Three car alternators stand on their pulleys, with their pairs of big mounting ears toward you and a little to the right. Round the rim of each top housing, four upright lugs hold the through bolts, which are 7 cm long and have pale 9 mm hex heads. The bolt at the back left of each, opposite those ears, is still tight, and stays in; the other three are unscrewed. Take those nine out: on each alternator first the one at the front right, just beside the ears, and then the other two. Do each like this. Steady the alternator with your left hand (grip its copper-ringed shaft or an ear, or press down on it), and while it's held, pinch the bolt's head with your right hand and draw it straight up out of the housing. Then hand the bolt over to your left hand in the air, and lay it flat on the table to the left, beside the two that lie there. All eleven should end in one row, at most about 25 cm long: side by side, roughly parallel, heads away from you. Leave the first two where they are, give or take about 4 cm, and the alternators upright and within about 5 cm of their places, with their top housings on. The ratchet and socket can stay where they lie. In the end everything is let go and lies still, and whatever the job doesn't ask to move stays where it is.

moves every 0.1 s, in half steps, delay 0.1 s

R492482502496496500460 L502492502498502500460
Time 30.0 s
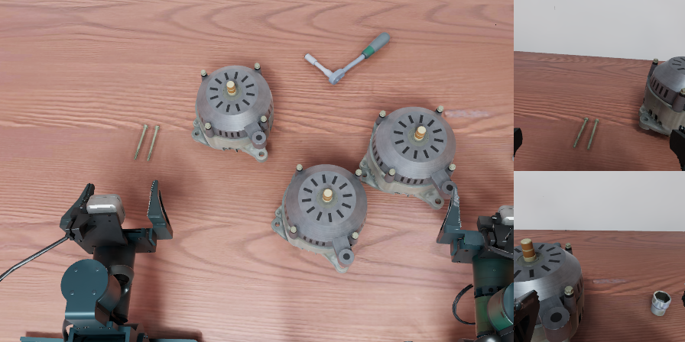C569 R573684311512507599599493488094 L440686319500514599600497500093

R482464505494492498460 L504484504496506502460
R457448514490486499460 L511476509494512502460
R437430523494482496464 L519460515496516504476
R433432528492484496476 L527454519498520506488
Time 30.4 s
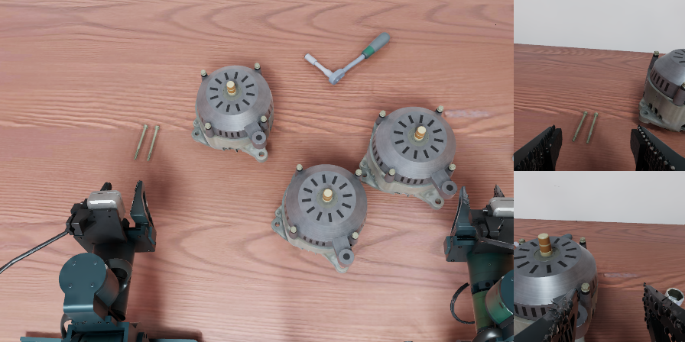C569 R567683312504515599600492497034 L441686320502519598600497498037

R461444522496494496493 L523462515500518506500
R463448524498496498500 L527464523498522508500
R452452531496494500500 L534462530496526508500
R434452538494490500500 L542460538492530508500
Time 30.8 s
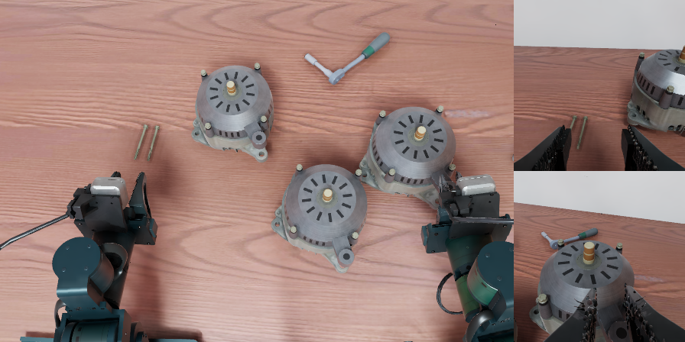C569 R557680316495524597599489508019 L444684323510523597599499490031

R452454531498494502500 L536464530496524508500
R452456531498496502500 L538466532498526508500
R442456535498492502500 L542466538497528510500
R426458542496488502500 L550468543495534510500
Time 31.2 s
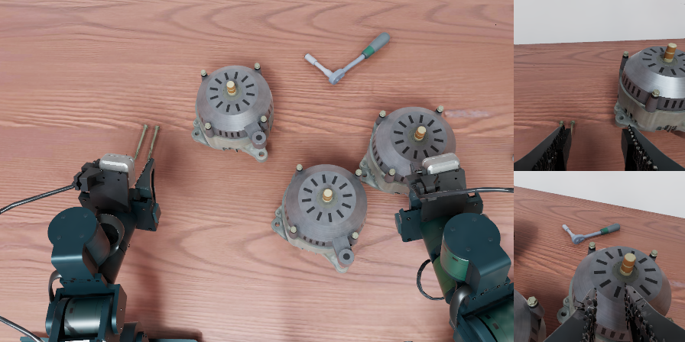C569 R548679320489531594598488516019 L447682327518529594598500482031

R444462535498492504500 L546468534498530508500
R442464535498492504500 L548470533498530508500
R434466538496490504500 L552468539498532508500
R420460544494486506500 L557472545494534508500
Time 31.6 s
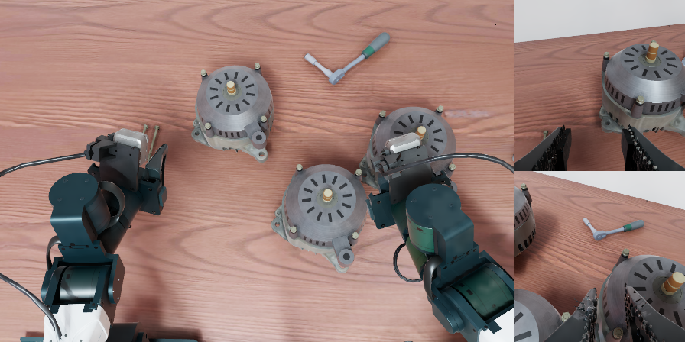C569 R536680325481540590596487526019 L453681334529537588595501468031

R438464535498488506500 L548476535496530508500
R434470534496486506500 L548478533496530506500
R424476536494484504500 L550480535496532508500
R410480543490480505500 L556480543494536508500
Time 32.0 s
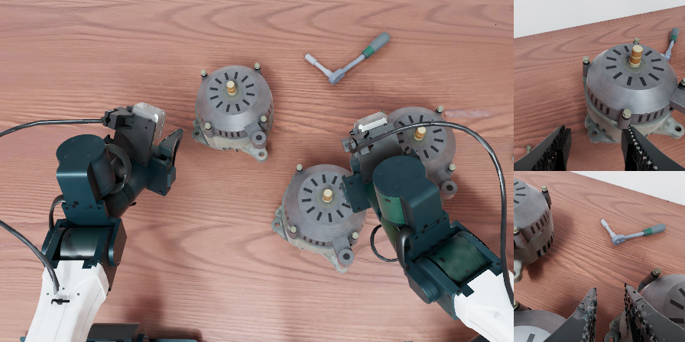C569 R527680331477545586594487532019 L459681340538545581590501457031

R428480532492482506500 L548482533496530506500
R426482532492482506500 L548484531498530506500
R420484534490480507500 L552486533496532506500
R408490541488478505500 L556488539494534506500
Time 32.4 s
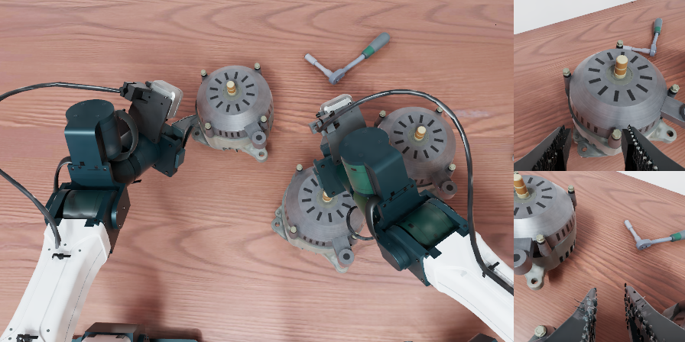C569 R516681336471552580591489540019 L465681346546551572584500446031

R424488532490480507500 L548488531498530504500
R426492530492480506500 L541486526500526504500
R430494530492480506500 L537488520500524502500
R430500530490480505500 L535490520500522502500
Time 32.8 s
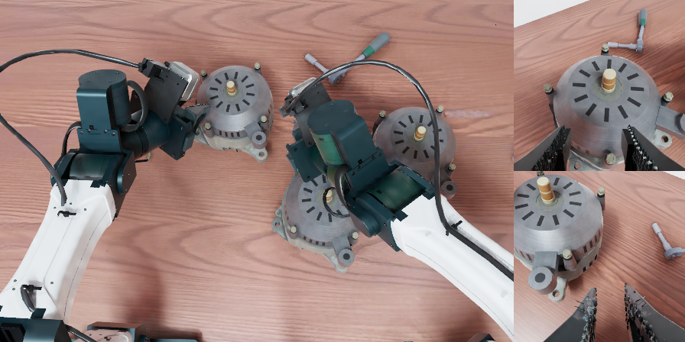C569 R506684341464558573587493548019 L470682350552556564578499437031

R437500525492480504500 L531490516500520502500
R443492521494482504500 L529490512502518502500
R455486516498486504500 L527488511504516500500
R461486514500486504500 L525488509502514500500
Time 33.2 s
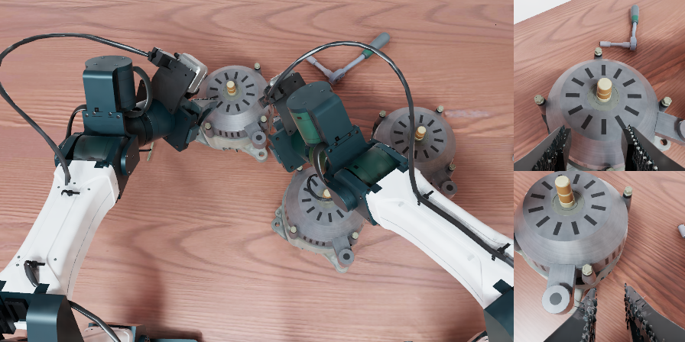C569 R500688345460563566584497554019 L472683352555558559574499432031

R467490514500488504500 L522490507502514500500
R469494514500488502500 L523490509502512500500
R471494514500488502500 L520490507502512500500
R473492515500490502500 L520490507502512500500
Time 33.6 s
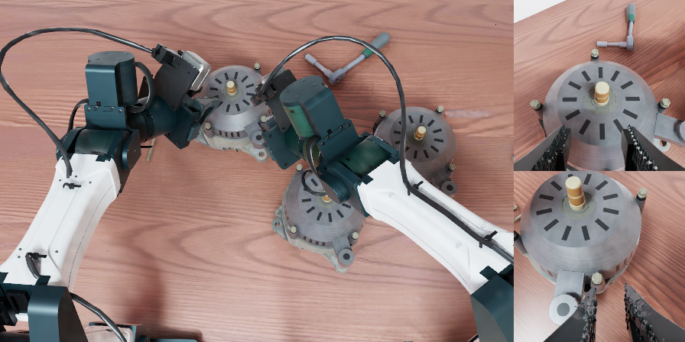C569 R497689346458565563582498557019 L473683353556559558572499431031

R473492515500490502500 L521490509504512500500
R477488515500490504500 L520490507504510498500
R481486513502492504500 L520490505502510498500
R483482511504494504500 L518488505504508498500
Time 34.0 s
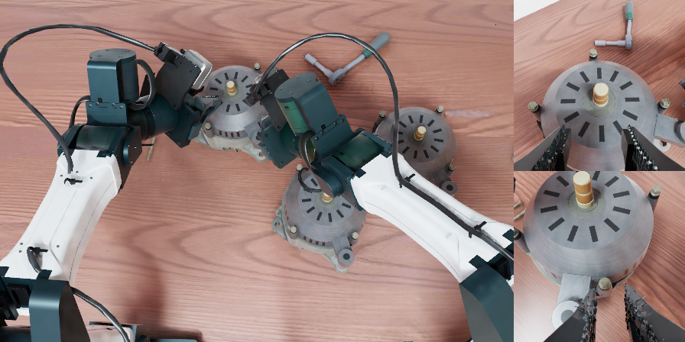C569 R495691346456566560580499560019 L473684353557560556571499430031

R485480511504496504500 L518488505504508498500
R485480513504496502500 L516488505504508498500
R487480513504496504500 L516488505504508498500
R491484511 L514490505504508500500
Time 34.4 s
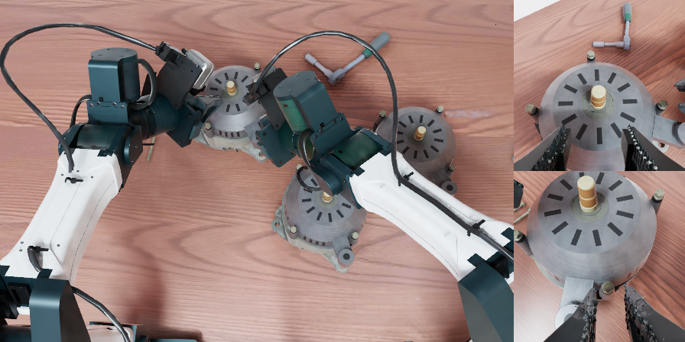C569 R494691347455566560580500561019 L474683354558560556570498429031

R494492504 L508494504
R496496504 L504496502
R498498502
hold
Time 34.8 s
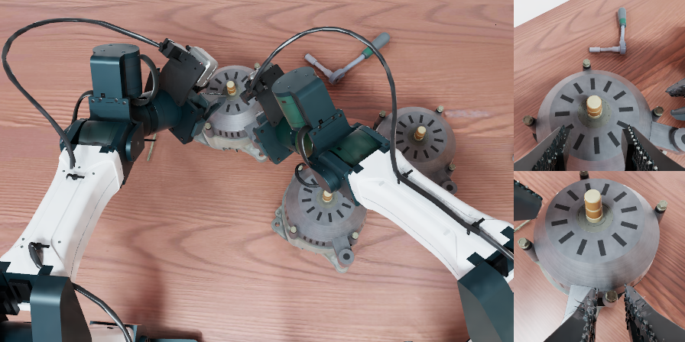C569 R493690347453565560579500562019 L475682354560559555568500427031

hold
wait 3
R498502504 L506510508
R496506508 L511518515
R498512506 L517526521
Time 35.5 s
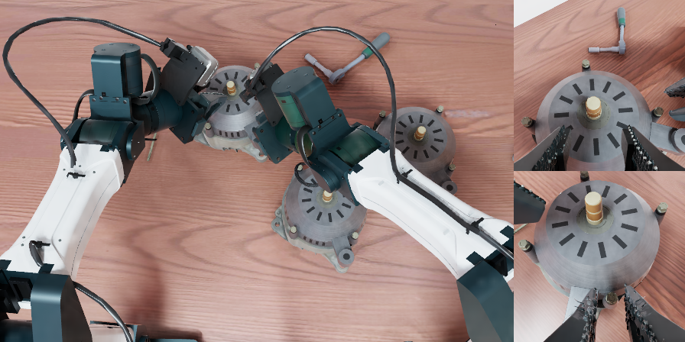C569 R492689348453565560578500562019 L476683354560559554567499426031

R500516504 L515524523
R502514502 L511518519
R504518498 L505514518498492500500
R504522498 L505512518498492500500
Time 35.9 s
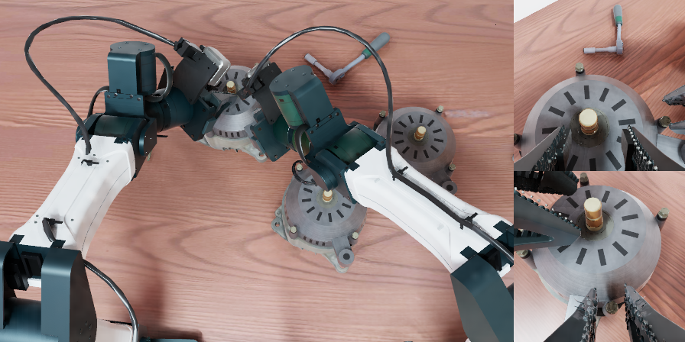C569 R492690349452564561578500562019 L479687357561559553566499424031

R506524496 L505510520500492500500
R508526494 L503508518500492500500
R508530492496500496500 L501508516500492500500
R510534491494500494500 L501508518502492498500
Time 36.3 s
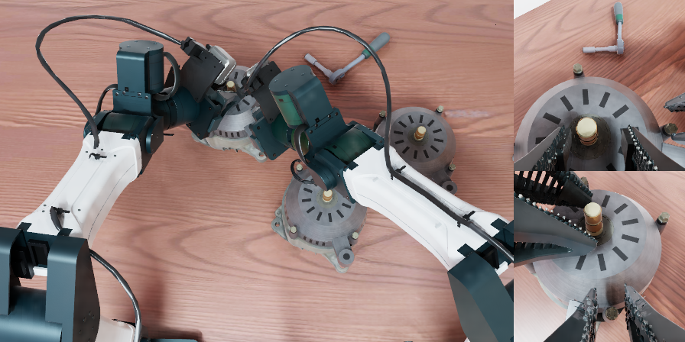C569 R491690350452563561578500562019 L481689358561559552566499425031

R509538489494502494500 L503506516502492498500
R511534487494502494500 L499506510498492500500
R511530487494502496500 L496506506498492500500
R511530487494502494500 L494504506498492500500
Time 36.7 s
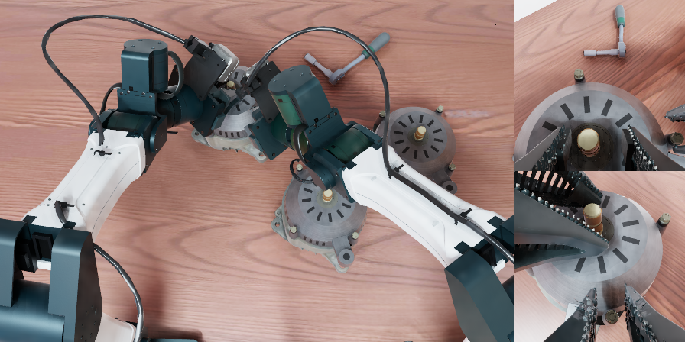C569 R491691350452562561578500562019 L482690360561558553566499425031

R511532487494502494500 L494502506498494500500
R511532487494502494500 L494502506500494500500
R511526489494502496500 L496502506
R508516494 L496500504
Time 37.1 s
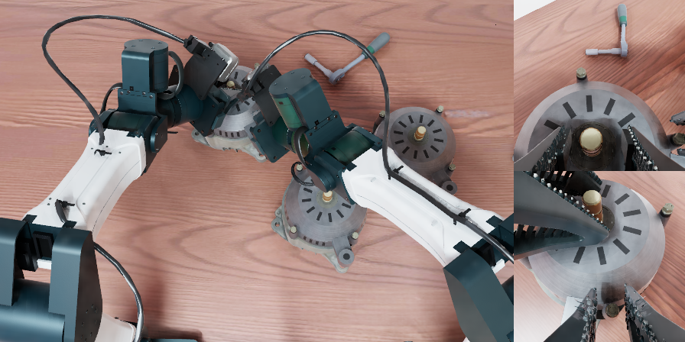C569 R491693349452564560578500562019 L482690360560559554567499426031

R504508496
R502504498
hold
hold
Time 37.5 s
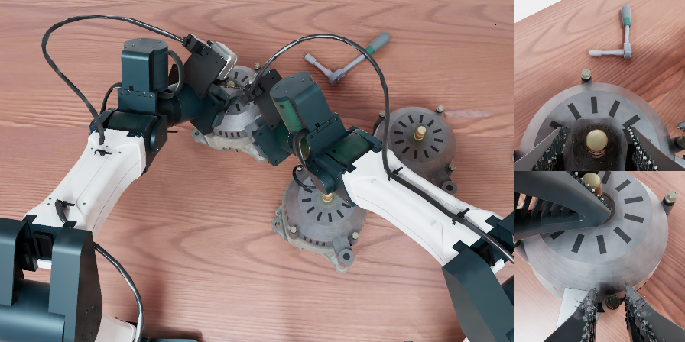C569 R492694349453565560578500562019 L481690361560559555568499427031

hold
hold
L500504498
L500504498
L500504498
L500504496
L500504496
L500504498
L500504496
L500504496
L500504496
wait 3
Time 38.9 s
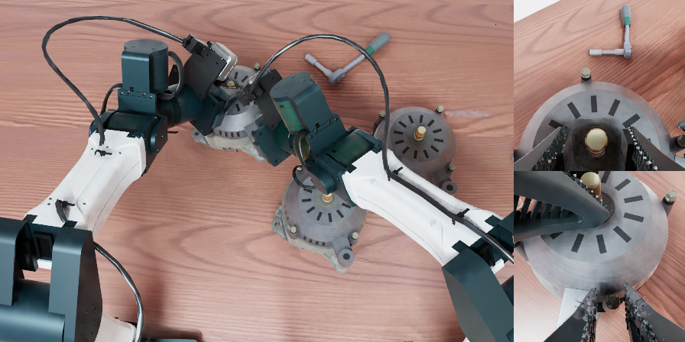C569 R492694348453565560579500562019 L481690361560559555568499427031

hold
L500498500500500500469
L500498500500500500469
L500498500500500500488
L500498500500500500488
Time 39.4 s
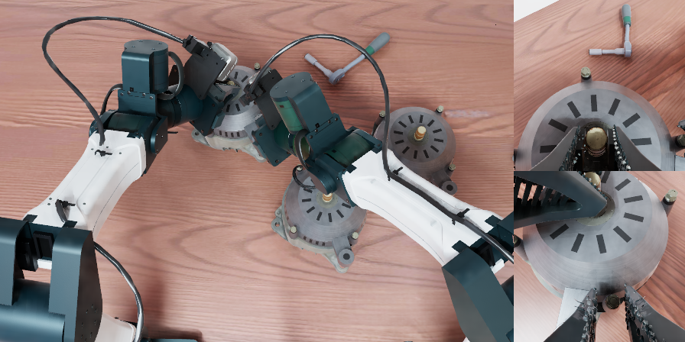C569 R492694348453565560579500562019 L481690361559559555568499427013

L500498500500500500488
R500498500500500500488
R500498500500500500488
hold
hold
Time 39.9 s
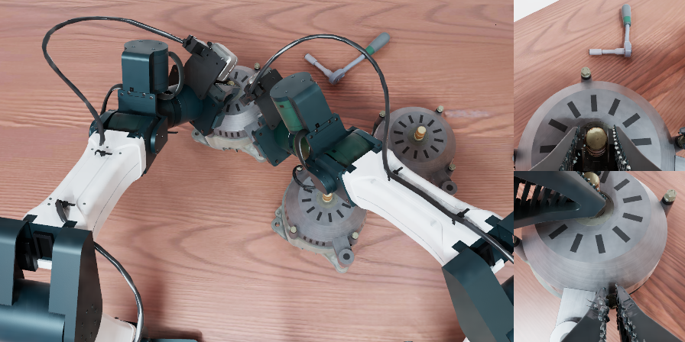C569 R492694349453565560579500562008 L481690361559559555568499427013

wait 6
R500494502
R500488502
R498478502502500500500
R498468504
R496454506504500502500
R494442506506498504500
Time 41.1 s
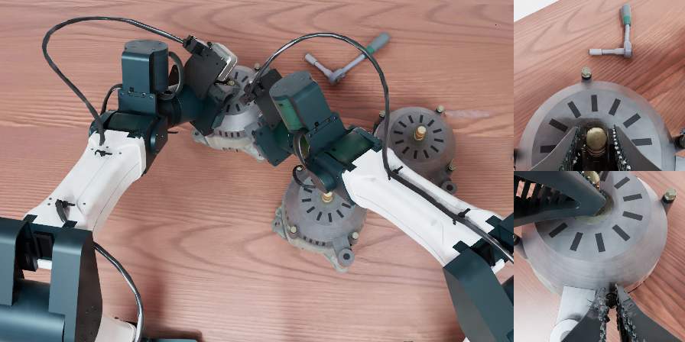C569 R492694348454566559579500562008 L481690361559559555568499427013

R494430508508498506500
R494418508510500505500
R494408508510500505500
R494400508512500507500
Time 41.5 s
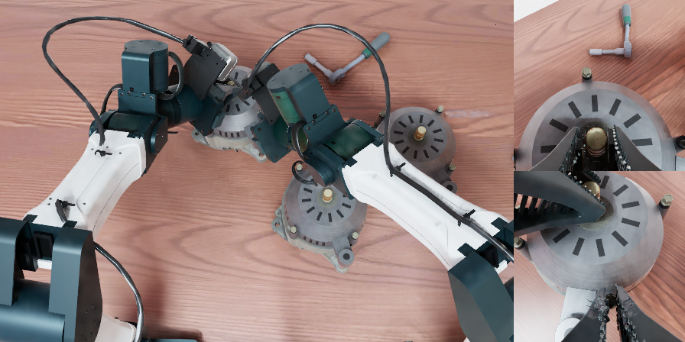C569 R492691348455568558579500562008 L481690361559559555568499427013

R495398510512500507500
R493400510512500507500
R493402510512498507500
R494404508513498509500
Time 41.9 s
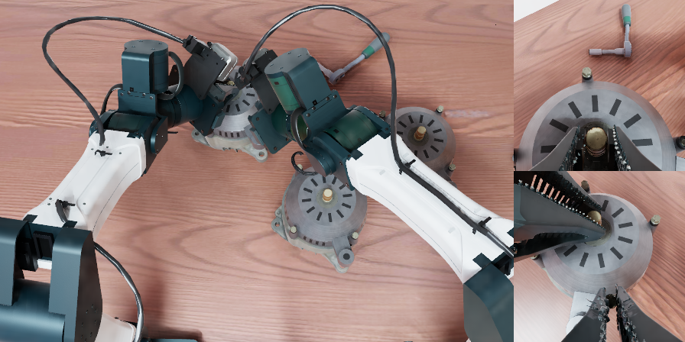C569 R492684348455568557579500562008 L481690361559559555568499427013

R496422504510500507500
R498440502508500506500
R490440509501498510500 L494484494502498498514
R479434517493496516500 L487472489504494496512
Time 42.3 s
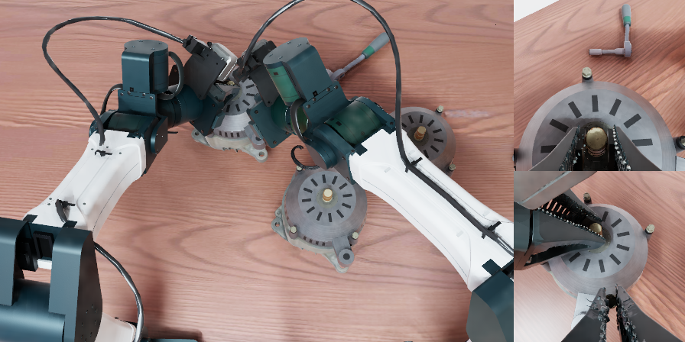C569 R492678348455569557579500562008 L481690361559559555568499427013

R462434534481496525500 L469456474513486485509
R452456545470496532500 L454448462523478477500
R460480532475496525500 L458472468513482481500
R455486528471496528500 L456486470511480477500
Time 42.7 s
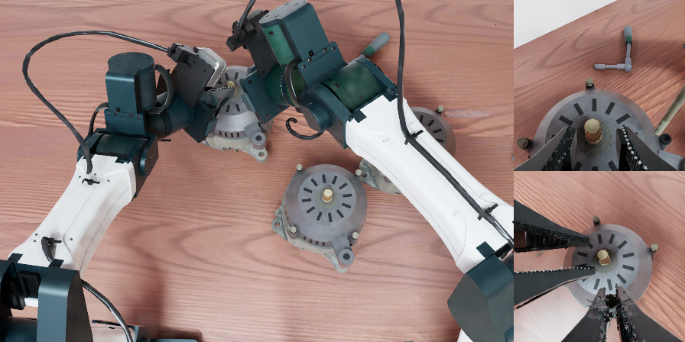C569 R489671353450571550578513561008 L478682356560549564572502431024

R453480527469496528500 L458492472515480475500
R458476530477498527500 L460500470509482477500
R463484526477500525500 L469500478509484479500
R465488520477498523500 L475502485511484481500
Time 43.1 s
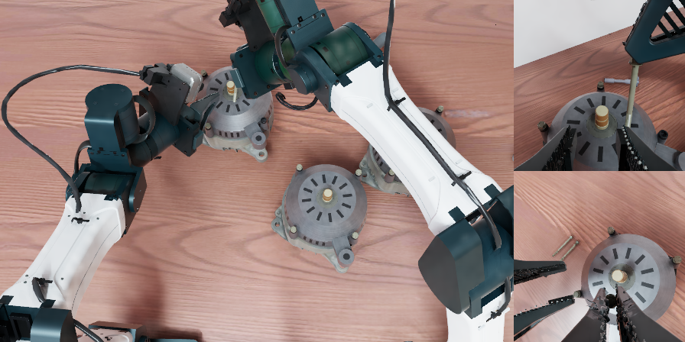C569 R484671357443572539577530557008 L473678353558535573578501437024

R465488522477498523500 L477506485509486483500
R469490520481500521500 L475510489505486486500
R477490513487500517500 L476510493503486490500
R478490509489498515500 L480510499502488492500
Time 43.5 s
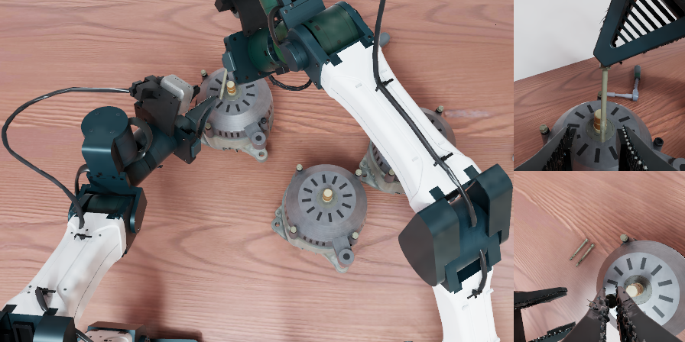C569 R480671360438572532575541552008 L473677351558526577580500440024

R481490511489498515500 L484510503504488496500
R479494513489500515500 L488508505506490496500
R481500513487500515500 L492516504504490498500
R483500511489500513500 L492522504500490498500
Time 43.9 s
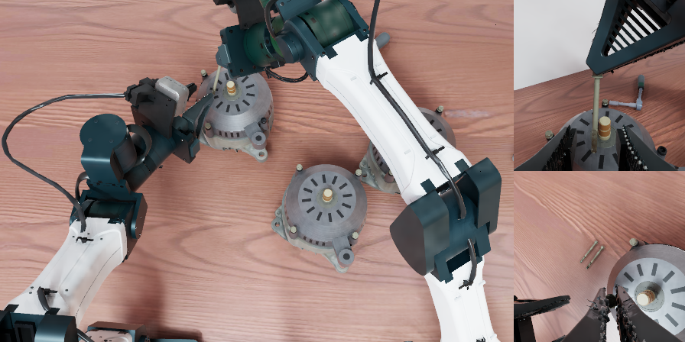C569 R478671361435570528573549548008 L472675351556519580582500442024

R486496507492498508500 L492528502496492498500
R492492504496498506500 L492526500496494500500
R492488506500498506500 L492524500496496500500
R494490506502498506500 L494522498
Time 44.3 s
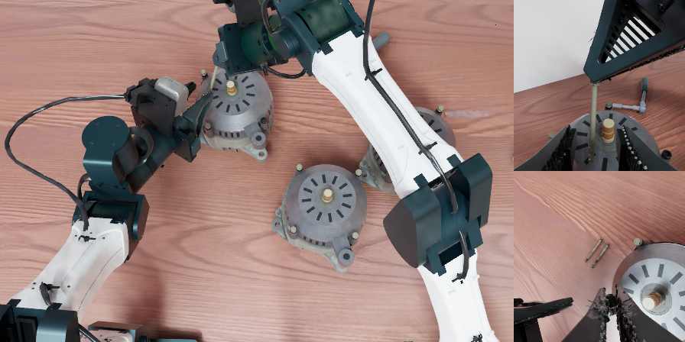C569 R477672362433570525572552545008 L471676352555518581583500444024

R494490506502498506500 L494522498
R496494504 L494518498
R496496504 L496510500
R496498504 L496504500
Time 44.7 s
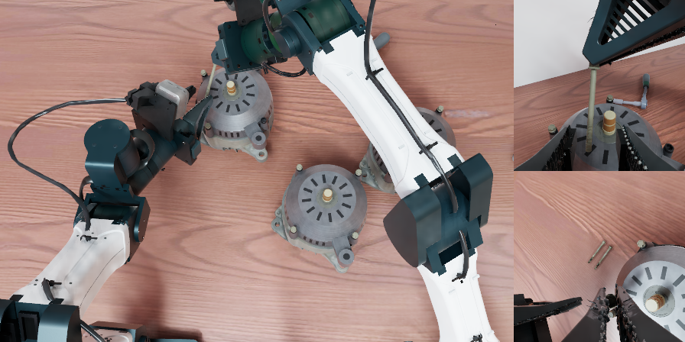C569 R476671362432569525571554546008 L471678351554520582583500445024

hold
hold
hold
hold
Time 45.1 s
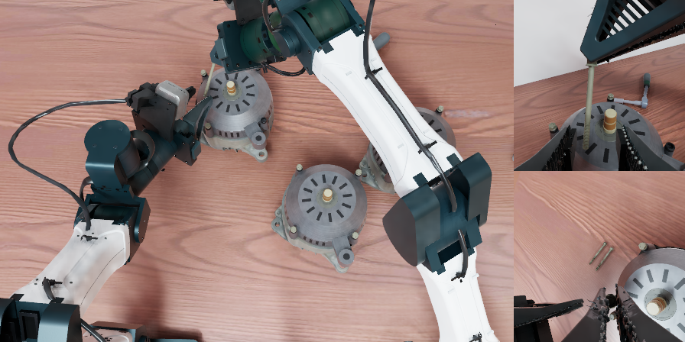C569 R476671362431568525570554546008 L471678351554520582584499445024

hold
L503502514
L505504526502502504500
L510504536504504506500
L514486543510506507500
L518474541514506507500
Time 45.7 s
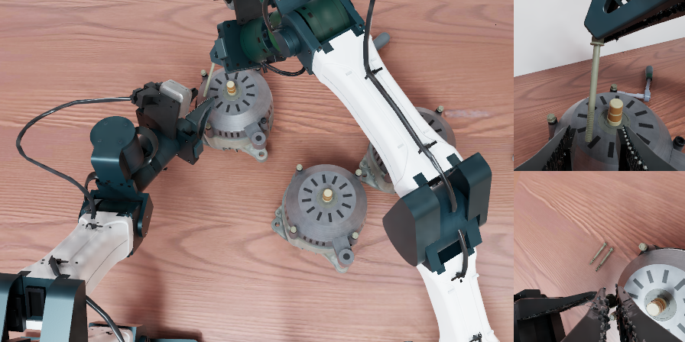C569 R476671363431568525570554546008 L471683354554523581584498445024

L520472533514508507500
L519474523512506507500
L517474517510506505500
L513472513510506505500
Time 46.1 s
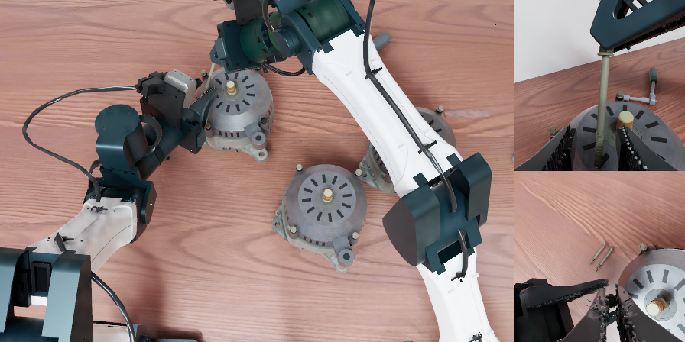C569 R476671363431568525570554546008 L472683358554522581583500444024

L511474511510504503500
L511476511510504503500
L511476511508504504500
L509480510508504504500
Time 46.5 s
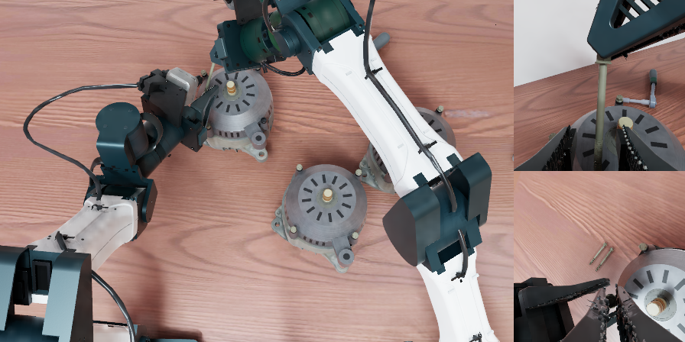C569 R476671363431568525570554546008 L473683358555522581583501444024

L506486504506502502500
L504498500502502502476
L502500500500502500476
L500500500500500500493
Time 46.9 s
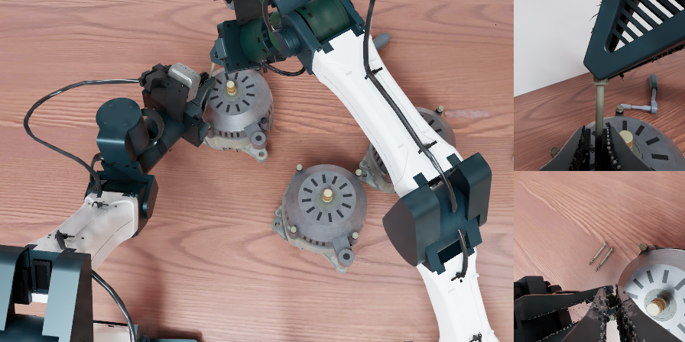C569 R476671363431568525570554546008 L474680359556520581582505443005

hold
hold
hold
R502500498500500500509
R502500500500500500509
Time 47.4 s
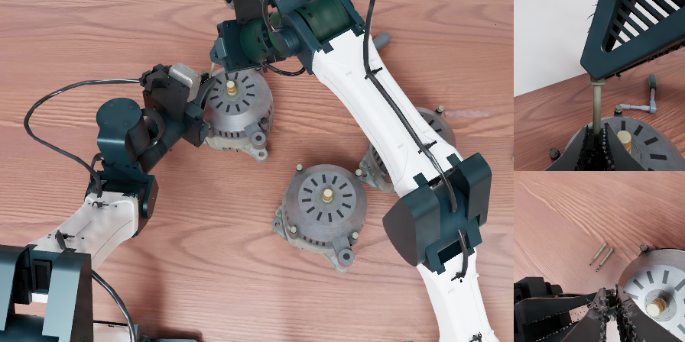C569 R476671363431568525570554546009 L474680359556520581582505442003

R502500498500500500506
hold
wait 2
R506496498 L479502481494498502498
R508492498500500498500 L456504462488494505498
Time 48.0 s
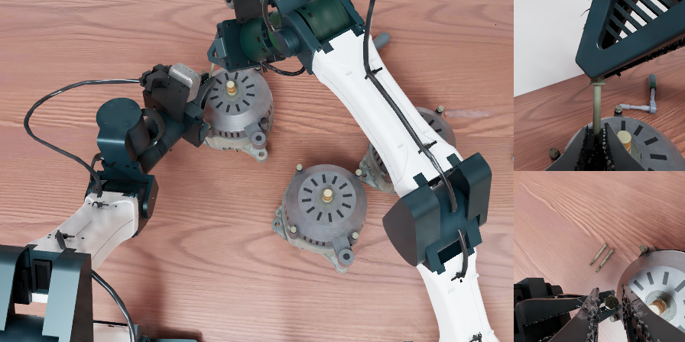C569 R476671363431568525570554547016 L474681359556521580582504442003

R508488494506502496500 L432502458480488507498
R505482490512504493500 L418504458474486509498
R505480488514504493500 L436508469478490509498
R501476480519506489500 L439498485480490509498
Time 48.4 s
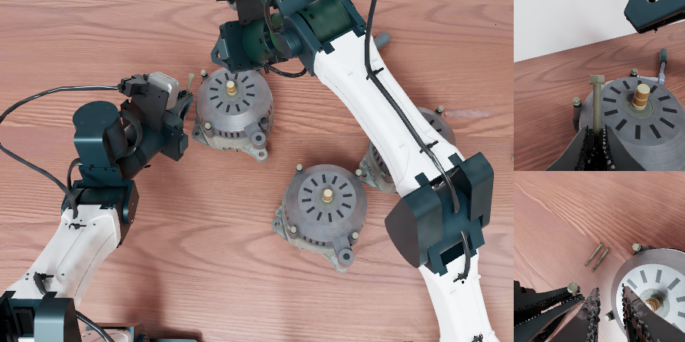C569 R477672363432569526572553546016 L464683354549534580585499448003

R492476472527506487500 L434490496479488511498
R486484461533508482500 L424494500473484513498
R486490459535510478500 L422496504473484515498
R490500460537512474500 L422504508471482518498
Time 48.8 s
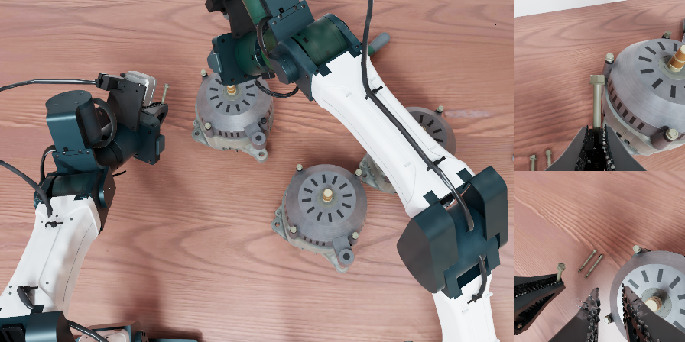C569 R475671359437568538576542550016 L452687351539555574590494457003

R494506466537514474500 L420518508467480520498
R496516468539516472500 L422530506465478520498
R496518470539518472500 L422532506465476520498
R498522472537518472500 L424546502463476520498
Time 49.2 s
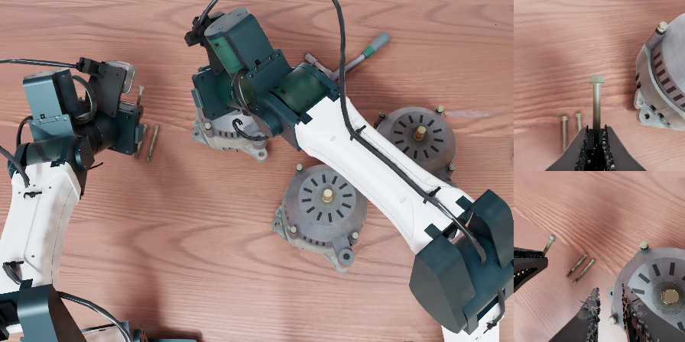C569 R471673353446566553581525553016 L441691352527573563594493468003

R501524474535518474500 L424556500461476520498
R507522482529516478500 L434570498467478518498
R511516487523512483500 L446572497475482515498
R514506493519510487500 L458568492481486511498
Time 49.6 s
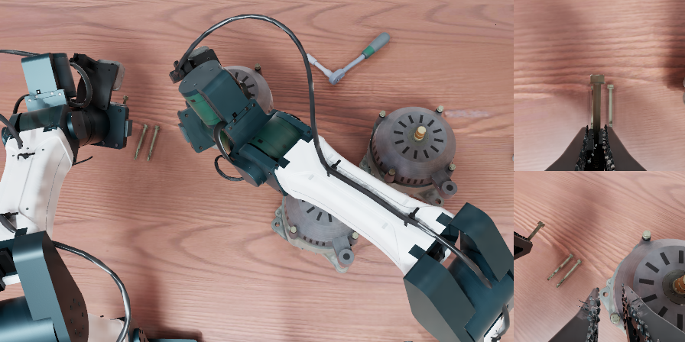C569 R468679349455562564586510551016 L433699352515586549597495477003

R512496493515508489500 L466556494486486509498
R508490492512504491500 L474538493490490507498
R504486492510502495500 L479536489492490502498
R502486492508502498500 L485536489494492500498
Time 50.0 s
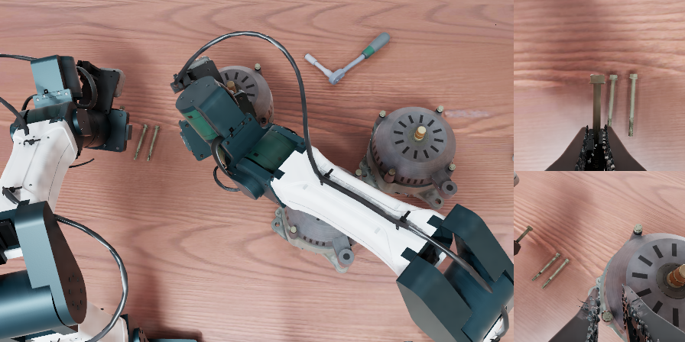C569 R469683349461561569588503548016 L429708353508590543598500482003

R501488490508502498500 L487540487494492498498
R501488490508502498500 L491542480492492498498
R501490490506500496500 L491544476490492499498
R501488490506500498500 L491540478492492498498
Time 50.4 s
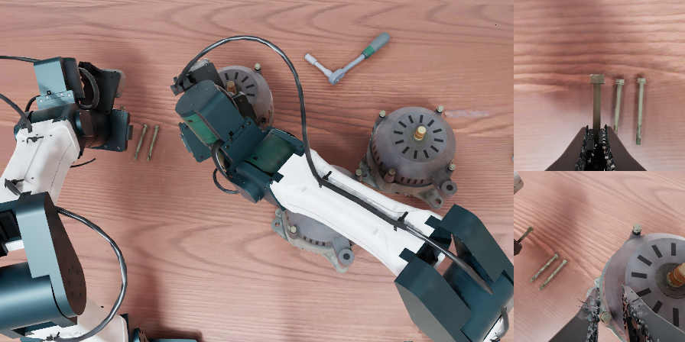C569 R469684348461560570588501547016 L428711354507590543598501482003

R501488490506500498500 L493540478492494498498
R501488490506500498500 L493540476492494496498
R499486490506500498500 L493534476492494496498
R500484492506500498500 L495528476492494496498
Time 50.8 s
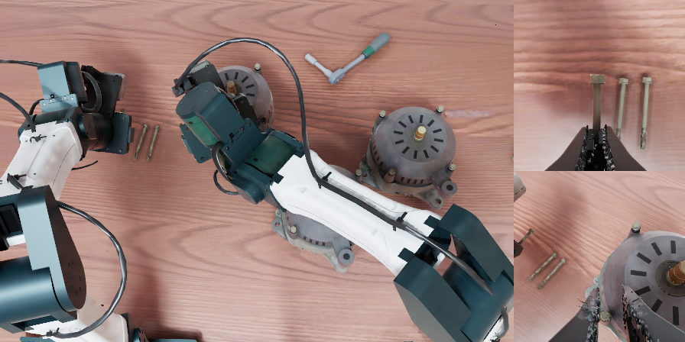C569 R470684348462560571588501547016 L428714354506590543598501483003

R500484492506500498500 L495524478492494496498
R500484492 L495522478494494496498
R500486492 L495522480494494496498
R502490496 L495522478494494496498
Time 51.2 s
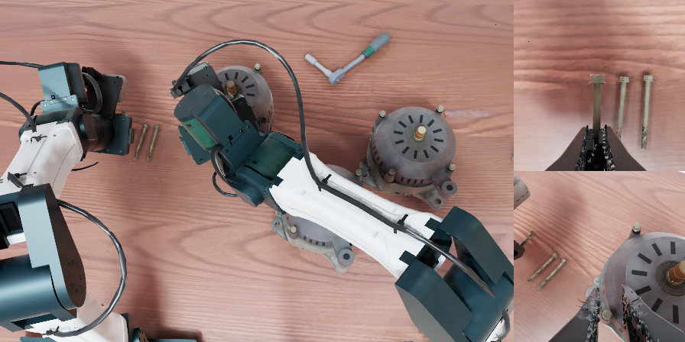C569 R469684348462559571588500547016 L427715354507590542598501483003

R502496498 L495516484494494498498
L497510490496496498498
L498504496
L498504496
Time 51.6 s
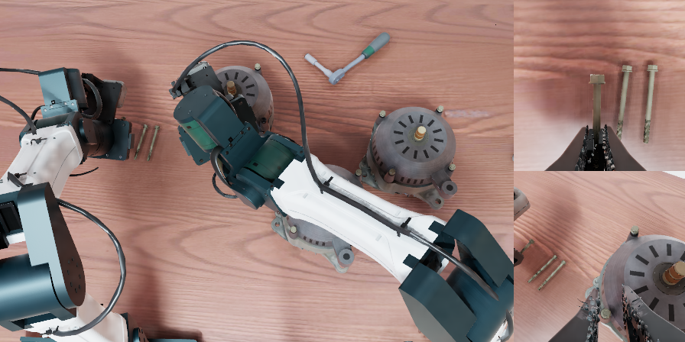C569 R470682347462558572588499547016 L427717352507591541599500484003

L500502496
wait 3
L502508504
L502518508
L505528514
L505530516502498500498
